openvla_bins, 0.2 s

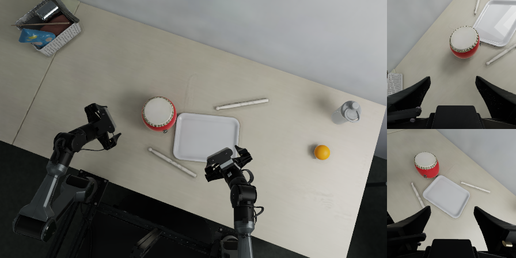R 103 93 1170, -18 -44 88, 89 -45 -4, 100. L -298 -26 1220, 37 -31 88, 44 89 12, 100. Camera 1387, 0 -20 -98

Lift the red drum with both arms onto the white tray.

117 112 135 119 126 113 255 135 121 132 121 125 145 253
